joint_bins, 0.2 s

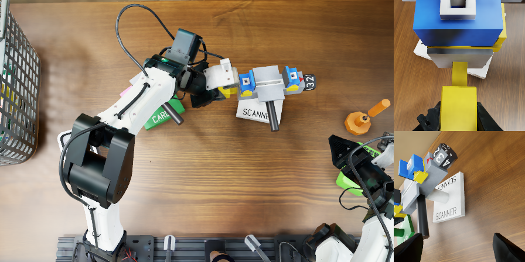R joints -46 47 24 -29 -53 8, 235 -297 145, 82 30 -48, -17 -68 -71, 62. L joints -24 116 86 -36 32 51, 394 -22 101, 11 -64 -76, -99 -14 -2, 24. Camera 30 32 906, 30 1 -95, 0 -100 -1

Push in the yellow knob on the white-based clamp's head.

128 128 128 128 128 128 158 116 108 98 155 108 89 53
